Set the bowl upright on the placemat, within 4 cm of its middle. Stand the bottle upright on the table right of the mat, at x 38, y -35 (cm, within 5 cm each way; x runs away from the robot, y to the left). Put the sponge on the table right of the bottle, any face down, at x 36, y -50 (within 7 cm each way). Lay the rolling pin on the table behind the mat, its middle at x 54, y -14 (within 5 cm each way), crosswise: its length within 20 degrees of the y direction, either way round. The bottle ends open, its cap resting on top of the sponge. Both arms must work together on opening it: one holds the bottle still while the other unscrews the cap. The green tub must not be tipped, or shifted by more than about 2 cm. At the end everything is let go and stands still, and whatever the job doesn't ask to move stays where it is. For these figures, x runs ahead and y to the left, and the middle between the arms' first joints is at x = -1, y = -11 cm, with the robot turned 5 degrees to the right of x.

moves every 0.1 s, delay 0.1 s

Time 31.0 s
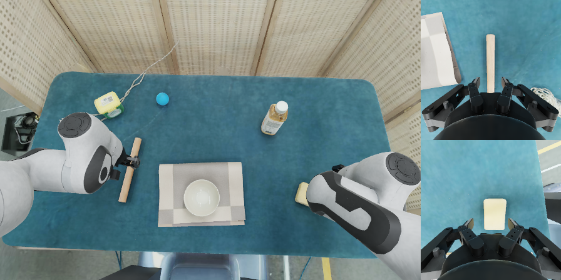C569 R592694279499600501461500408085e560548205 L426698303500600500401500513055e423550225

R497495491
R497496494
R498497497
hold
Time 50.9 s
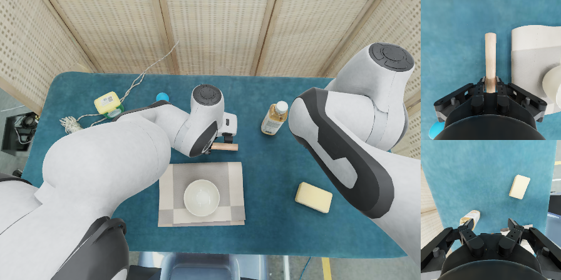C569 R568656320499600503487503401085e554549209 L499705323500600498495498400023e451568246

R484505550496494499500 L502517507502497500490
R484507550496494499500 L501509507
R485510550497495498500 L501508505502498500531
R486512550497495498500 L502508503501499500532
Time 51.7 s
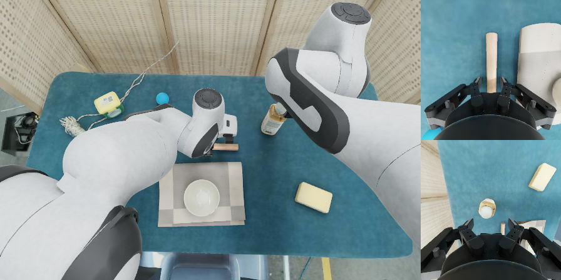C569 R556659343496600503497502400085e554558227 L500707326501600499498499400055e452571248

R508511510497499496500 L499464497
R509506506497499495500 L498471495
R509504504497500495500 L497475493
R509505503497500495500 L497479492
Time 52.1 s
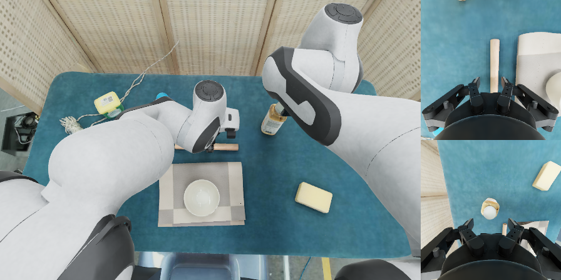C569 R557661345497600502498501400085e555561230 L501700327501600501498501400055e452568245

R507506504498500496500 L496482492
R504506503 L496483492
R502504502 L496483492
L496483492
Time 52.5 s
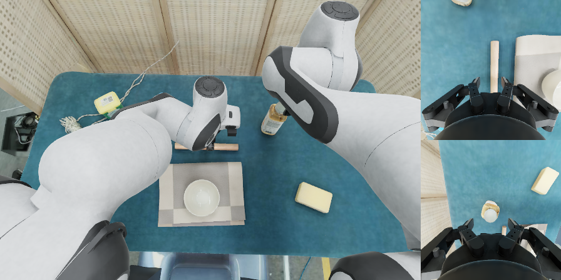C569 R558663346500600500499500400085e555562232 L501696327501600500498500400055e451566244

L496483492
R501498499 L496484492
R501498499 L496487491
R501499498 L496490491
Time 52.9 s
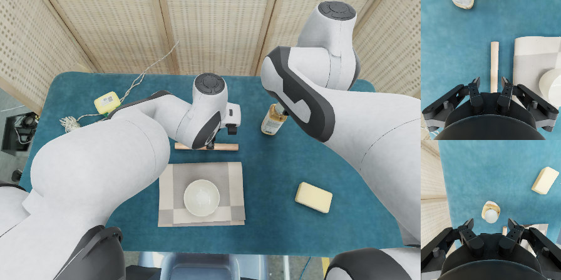C569 R558663346500600500498500400085e555562232 L501694327501600500498500400055e450565243

R500499498 L496493491
R499499498 L496494491
R499499498 L496494491
R499499498 L496494492
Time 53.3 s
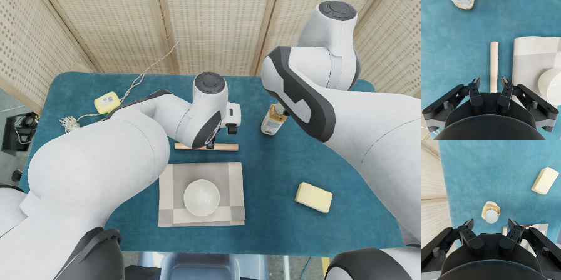C569 R559663346500600500498500400085e555562232 L500693327500600500498500400055e450565242

R500499498 L497495494
R500499498 L498497496
R500499498 L499499498
R500499498
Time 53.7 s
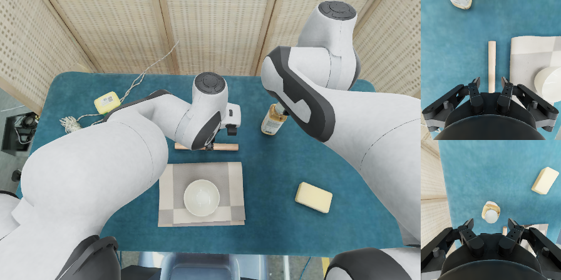C569 R559663346500600500498500400085e555562232 L499691325500600500498500400055e450563240

R500499498
R500499498 L501502501
R500500498 L501501502
R500501498 L501501502e496501504
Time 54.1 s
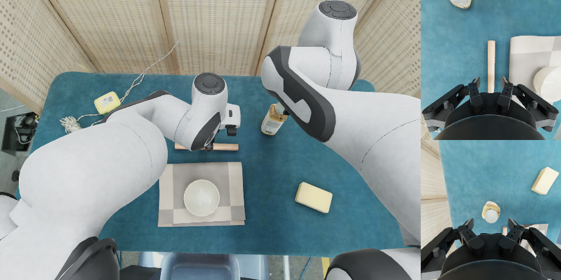C569 R559662346501600500498500400085e555562232 L499691325500600499499499400055e450563240

R500501498 L501501502
L501501502
L500501502
L499501503
L499501502
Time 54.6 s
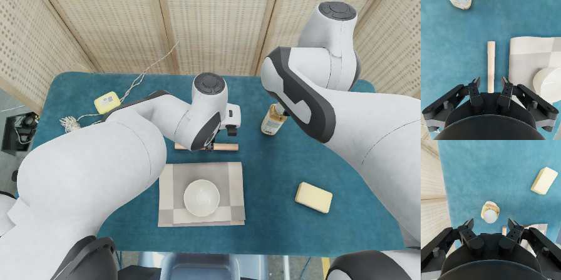C569 R558662346501600499498499400085e555562232 L500691325500600499499499400055e449563240

L500502502
L501502502
L501502501
L501502501
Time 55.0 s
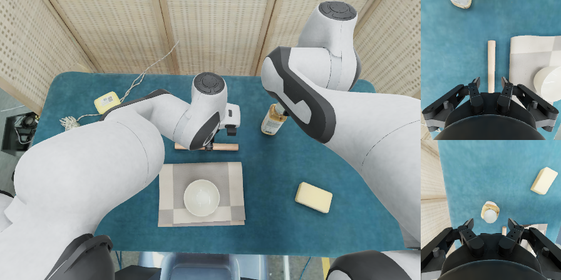C569 R558662346501600499498499400085e555562232 L499691325500600500498500400055e449563241

L501502501
L501501502
L501500502
L501500502
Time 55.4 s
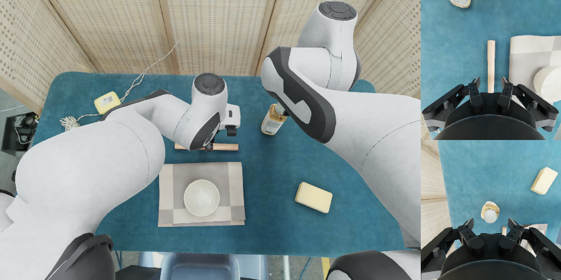C569 R558662346501600499498499400085e555562232 L499692325500600499498499400055e449563241

L501500502
L501500502
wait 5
R500512501
R500522502
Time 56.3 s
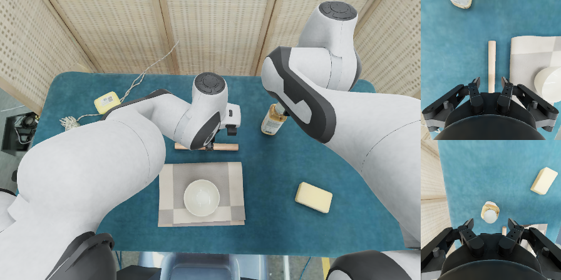C569 R559662346501600500498500400085e555562232 L500692325500600500498500400055e449564241

R500523501
R500523502
R500520503
R500515504
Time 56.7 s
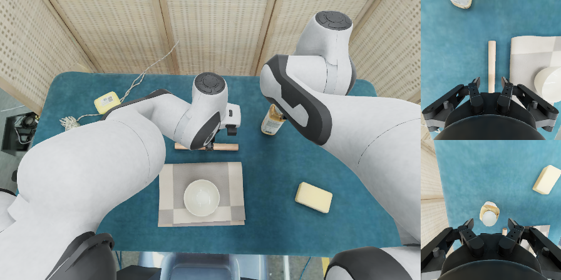C569 R559668345500600500498500400085e555563233 L500692325500600500498500400055e449564241

R500512505
R500509505
R500507505
R501506504500500500460
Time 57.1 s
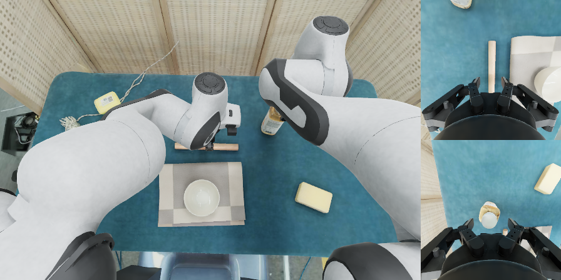C569 R558670345500600500498500400085e555563234 L500692325500600500498500400055e449564241

R501505504500500500460
R500505504500500500460
R500505504500500500460
R500504504500500500460
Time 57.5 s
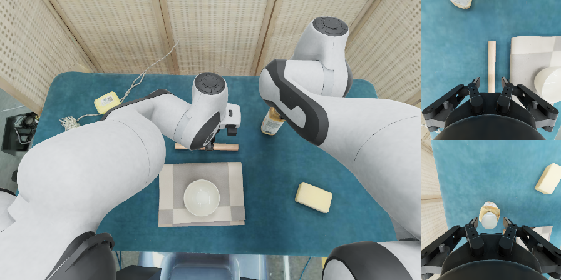C569 R559671345500600500498500400055e555564234 L500692325500600500498500400055e449564241

R500502504500500500460
R500499503500500500460
R500498502500500500462
R500499502500500500463
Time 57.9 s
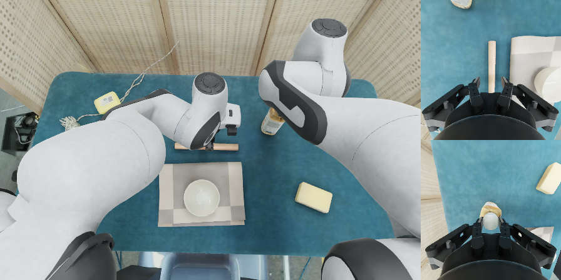C569 R559672345500600500498500400037e555564235 L500692325500600500498500400055e449564241

R500499502500500500463
R500499502
hold
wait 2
R500493500
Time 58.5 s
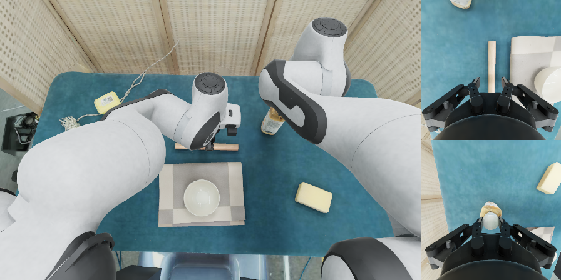C569 R559672346500600500498500400037e555564235 L500692325500600500498500400055e449564241

R500487499
R500479499
R500471498
R500473497
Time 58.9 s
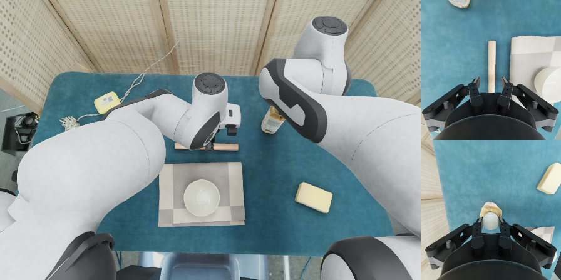C569 R559670347500600500498500400037e555564235 L500692325500600500498500400055e449564241

R499477496
R499482493
R499486492
R498487491
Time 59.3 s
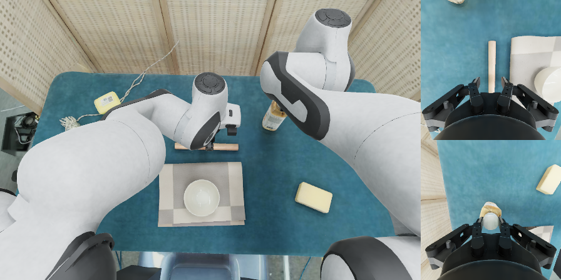C569 R559668348500600500498500400037e555564235 L500692325500600500498500400055e449564241

R498487491
R498487492
R498490493
R498494494
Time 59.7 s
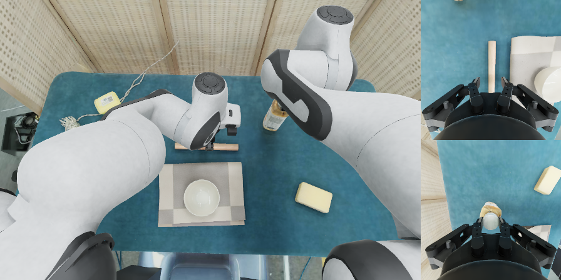C569 R559665347500600500498500400037e555563234 L500692325500600500498500400055e449564241

R498500495
R498503496
R498504498
R498503501
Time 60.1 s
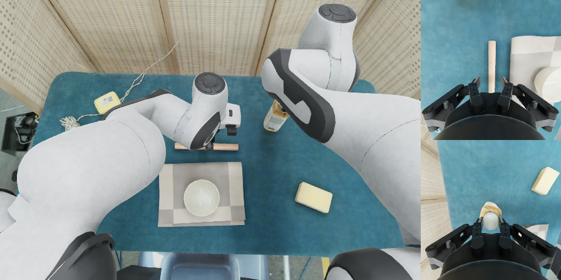C569 R559664345500600499498499400037e555562232 L500692325500600500498500400055e449564241

R499501503
R499500504
R499499504
R500499504
R498500493501502501490
R497500482501504500490
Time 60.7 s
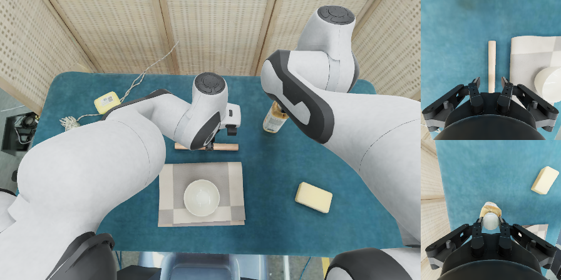C569 R558664345500600499498499400037e555561232 L500692325500600500498500400055e449564241

R497500468500506500490 L506499495498503494530
R496500457500508500490 L513498490496506489530
R496499450500510500490 L520497484494510483527
R496498447501510499490 L522496480492512479518
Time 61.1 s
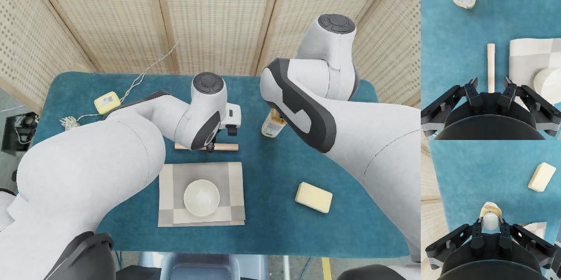C569 R557665337499600499493499400037e554558226 L503692324506600497495497400075e448563242

R496498446501510499490 L523495478492513478509
R496498446501510499490 L523493478492514477500
R495498446501511499490 L524493478492514476500
R495497447501511499490 L526493477492514476500
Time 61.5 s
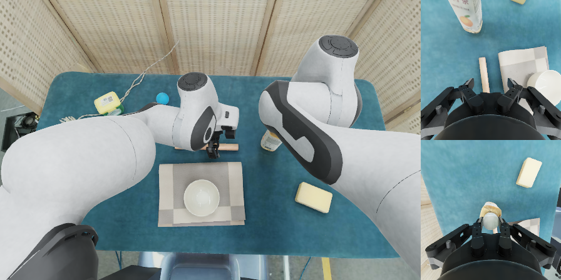C569 R555665323499600499485499401037e552552216 L510691318526596487482492402085e443563244

R495497448501511499490 L526493477491514476500
R495497449501510500490 L527493477491515476500
R495497450501510500490 L528493477491515475500
R495497450502510499490 L530492479491515474500
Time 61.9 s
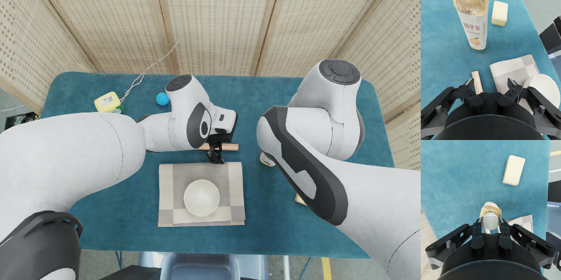C569 R554666309499600498477498403037e551547205 L516690311543587475468489406085e438565247

R495496451502511499490 L532490481491515474500
R495496451502511499490 L533489483491514473500
R494496451502510500490 L533488484491514473500
R494497455502510500490 L532488486491513473500
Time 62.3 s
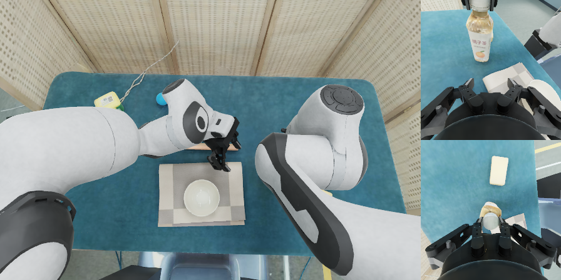C569 R552666296500600498468498405037e549545194 L523689303555574462453489412085e435569252

R495497466502508500490 L526488492493510478500
R496501473502507499490 L525487494493509479500
R496504479502506499490 L523486495494508480500
R496507483502505499490 L523485495494508480500
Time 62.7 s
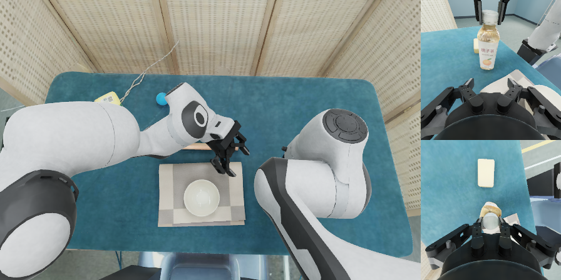C569 R551667286500600498463498407037e548544185 L528689299561562451444491418085e432575257

R495506488502504500490 L519485497495506483500
R496504493502503500490 L518485498496505484500
R496502498502502500490 L516485499496505485500
R496501501502502499490 L515484498496505485500
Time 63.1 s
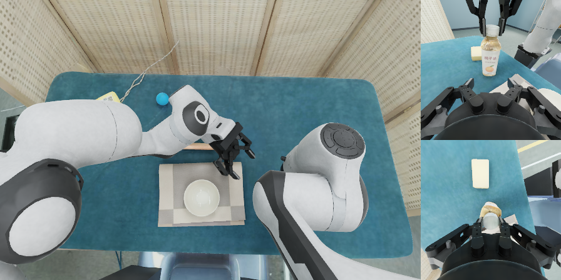C569 R551670282499600498461498408037e548544183 L532689296564554445438494421085e431579260

R496501503 L515484499496505485500
R496502503 L514484499496504485500
R497503503 L512485502497503487500
R497504503 L509485504498501489500
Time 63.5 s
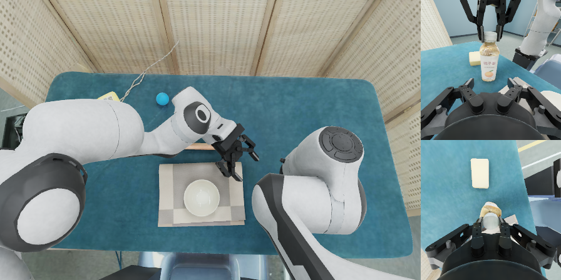C569 R551671282500600499461499408037e548544183 L534689294565548441435496424085e431582262

R497503504 L507485505498501491500
R497502504 L506484505499500492500
R497501505 L505484504499500492500
R497501505 L505484504499500492500
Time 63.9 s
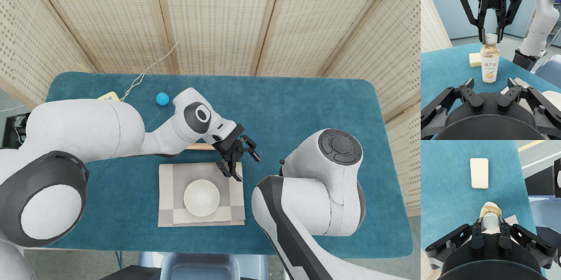C569 R551672281500600499461499408037e548544183 L535688295566546441435497424085e430584263

R497501505 L504487504499500494500
R497501505 L502492503499500496500
R497501505 L502497501
R498501504
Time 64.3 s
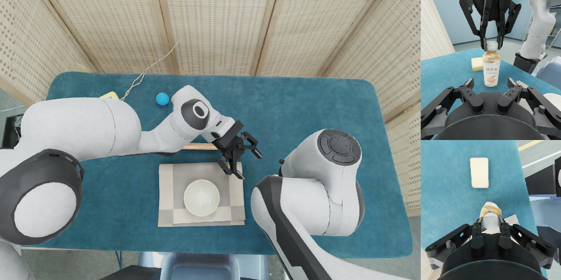C569 R550672282500600500460500408037e548544183 L535685296569542441435500424085e429584264

R500500503 L501501498
R501500503 L501501499
R501500502
R501500502
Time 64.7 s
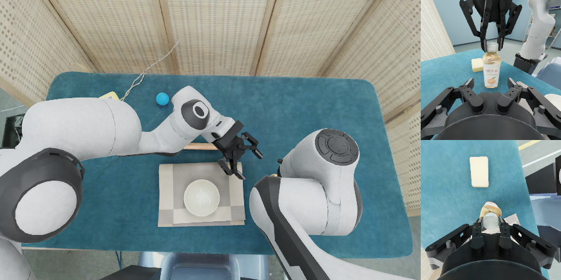C569 R550672282500600500459500409037e548544184 L536685296569541440435500424085e429585264

R501500501
hold
hold
hold
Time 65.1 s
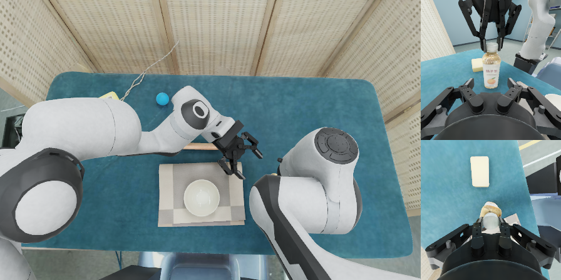C569 R550672283500600500459500409037e548544184 L536685296569541440435500424085e429585264

hold
L508505492
L516510484
L525514476
L529517473
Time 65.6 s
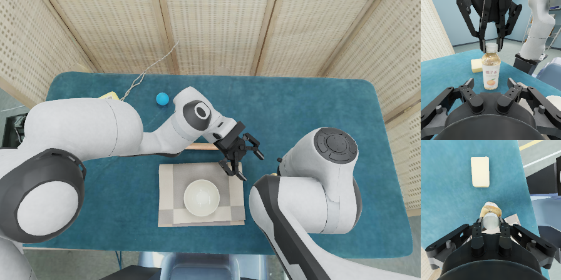C569 R550672283500600500460500408037e548544184 L539686293568541440434499425085e430585264

L524515477
L520513481
L515510486
L512509488
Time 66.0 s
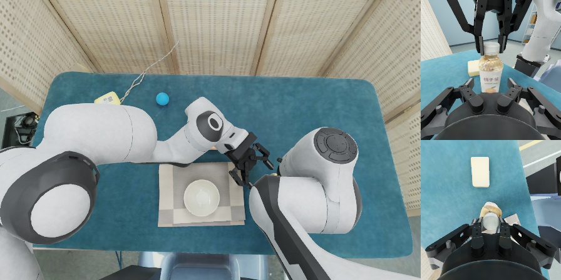C569 R550672283500600500460500408037e548544184 L546689286568541439434499425085e434586265

L510508489
L509508491
L508507491
L508506492
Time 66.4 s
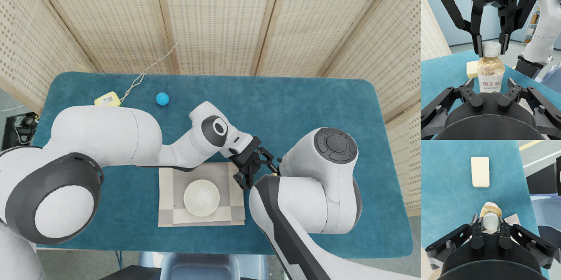C569 R550672283500600500460500409037e548544184 L549690284568541439434499425085e435587265

L507505492
L507505493
L506505494
L504505495
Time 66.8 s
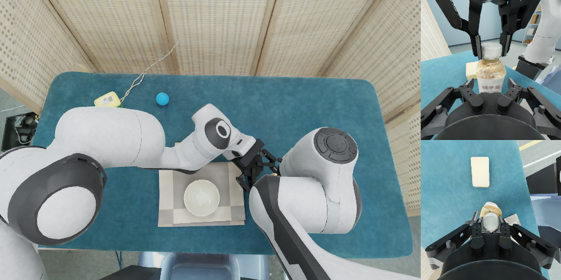C569 R550672283500600500460500409037e548544184 L551690282568541439434499425085e436587265

L503505496
L502505497502499500460
L501505497502499500460
L501505497502499501460
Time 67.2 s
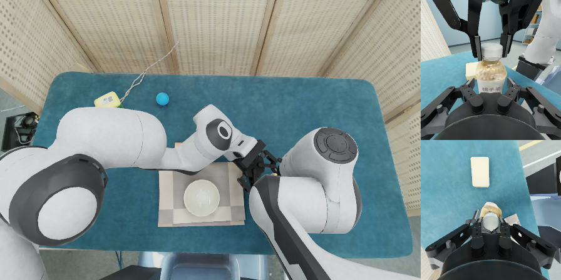C569 R550672283500600500460500409037e548544184 L551690282568541439434499425072e436587265

L501504497501499501460
L500502498501500500460
L500502498501500500460
L500502498500500500460
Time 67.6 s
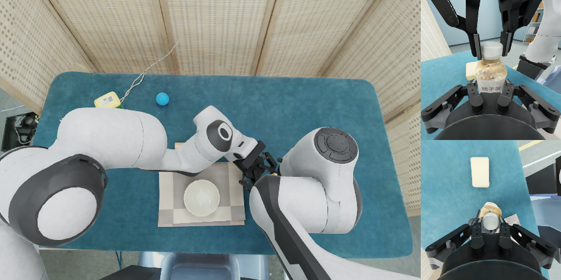C569 R550672283500600500460500409037e548544184 L552690282568542440434500425060e436587265

L500502498500500500460
L500502498
L500502498
L500502498
L500502498
L500502498
L500502498
L500502498
L500502498
L500502498
L500502498
L500502498
L500502498
R500500500500492501490 L500502498
R500499500500483501490 L500502498
R500499500500476501490 L500502498
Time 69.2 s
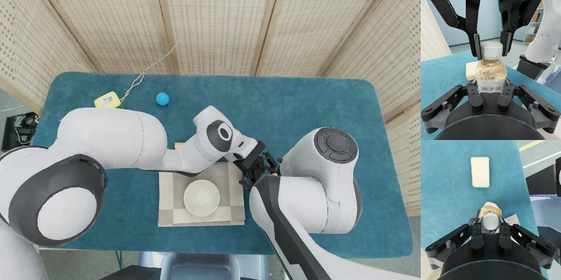C569 R550672283500600500464500407037e548544184 L552690282569541440434500425060e436587265

R500499500500473501490 L499502498
R499499500500471500490 L499502498
R499499501500471500490 L499502498
R499499501500470500490 L499502498
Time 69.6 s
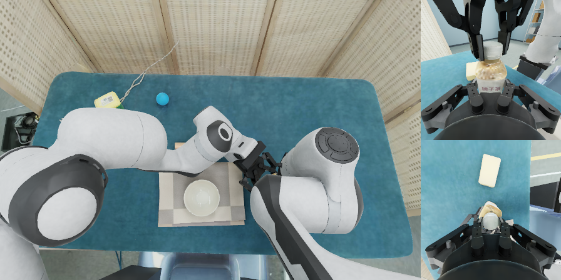C569 R550672282500600499490500401037e548544184 L552690282569541440434500424060e436587265

R499499501500470501490 L499502498
R499498501500470501490 L499502498
R499498501500470501490 L499502498
R499498501501470500490 L499502498
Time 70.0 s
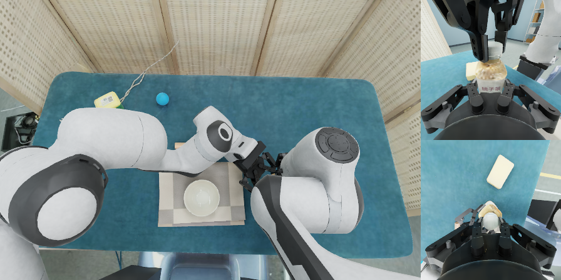C569 R550672282500600499518499402037e549544184 L552690281569541440435500424060e436587265

R499498502501470500490 L499502498
R499498502501470500490 L499502498
R499498502501470500490 L499502498
R499498502501470500490 L499502498
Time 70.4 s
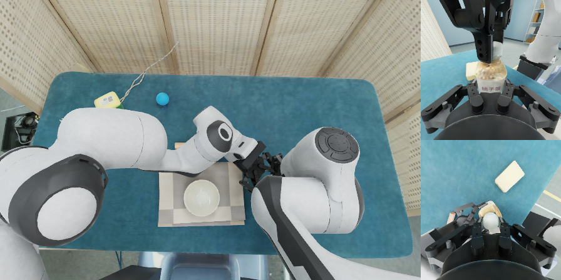C569 R550672282500600499546499411037e549544184 L552690282569541440435500424060e436587265

R499498502501470501490 L499502498
R499498502501470501490 L499502498
R499497502501470501490 L499502498
R499498502501470500490 L499502498
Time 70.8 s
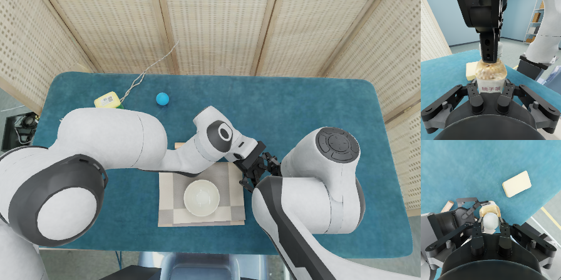C569 R551671282500600499569499428037e550544184 L552690282569541440435500424060e436587265

R499499502501470500490 L499502498
R499500502501470500490 L499502498
R498500502501470501490 L499502498
R498500503501470501490 L499502498
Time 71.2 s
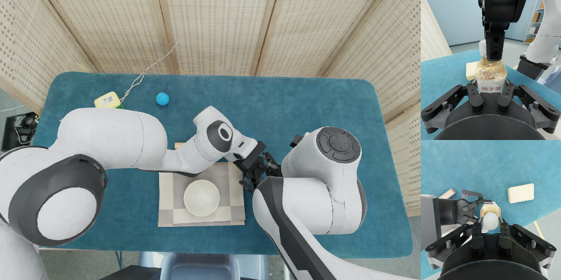C569 R551671282500600499587499450037e551544183 L552690282569541440435500424060e436587265

R498500503501470500490 L499502498
R498500503501470500490 L499502498
R498500503501470500490 L499502498
R498492503501478501490 L499502498
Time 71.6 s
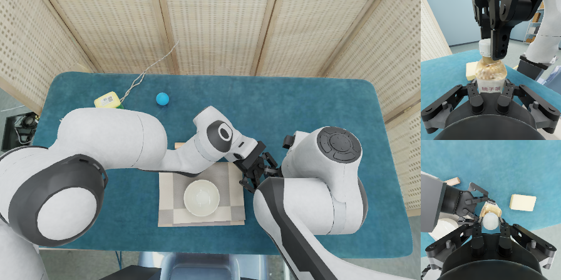C569 R551670282500600499597499477037e551544182 L552690282569541440435500424060e436587265

R498485503500486500490 L499502498
R498474502500492500490 L499502498
R498464503500495500490 L499502498
R498471502501497501490 L499502498
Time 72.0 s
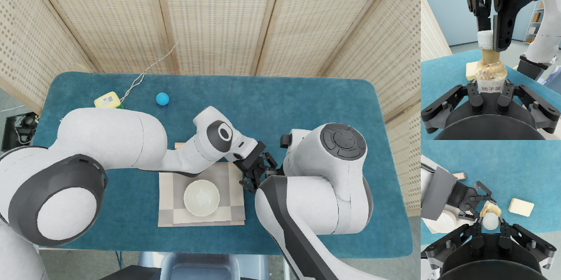C569 R551665283500600499599500487037e552544180 L552690282569541440435500424060e436587265

R498482500 L499502498
R499495498 L499502498
R499503497 L499502498
R499505497498497500490 L499502498
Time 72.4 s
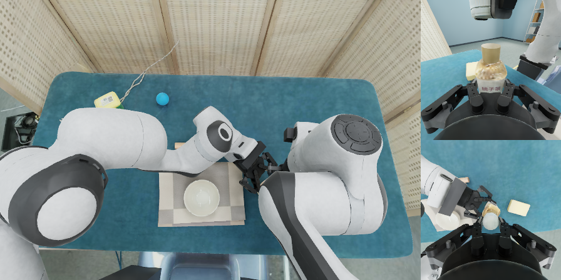C569 R551659283500600501599500487037e552544175 L552690281569541440435500424060e436587265

R499506497498497500490 L499502498
R499505498 L499502498
R500505499 L499502498
R500504500 L499502499
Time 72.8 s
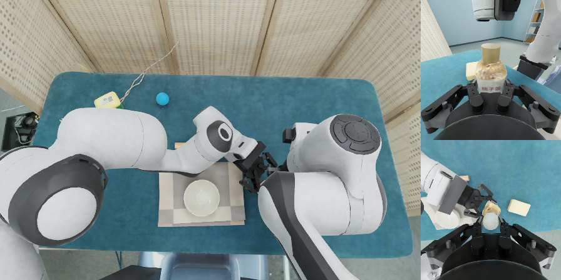C569 R550660283500600500599500489037e553544176 L552690281569541440434500424060e436587265

R501503500 L499502499
L499502499
L499502499
L499502499
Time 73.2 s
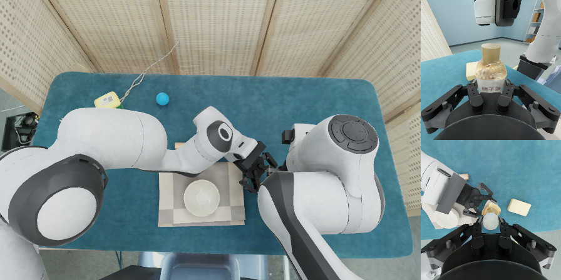C569 R550660283500600499599500490037e553544177 L552690281569541440434500424060e436587265

L499502499
L499502499
L499502499
L499502499
L499502499
L499502499
L499502499
L499502499
L499502499
L499502499
L499502499
L499502499
L499502499
R511497499 L500500499500500501525
R521494497 L501499500500500501525
R534493496 L501499500500500501525
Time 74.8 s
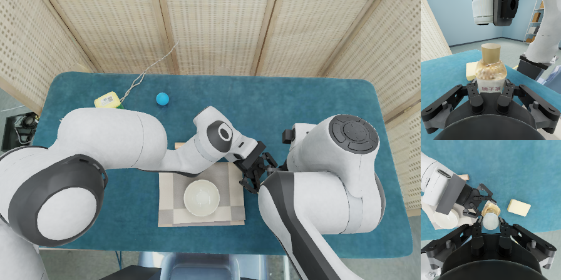C569 R552660283500600500599500490037e553544176 L552691281569542440435500424066e436587264

R542492494 L500498501500500501518
R546497492 L500496503500500500510
R547502490 L500496504
R543511490 L493492510
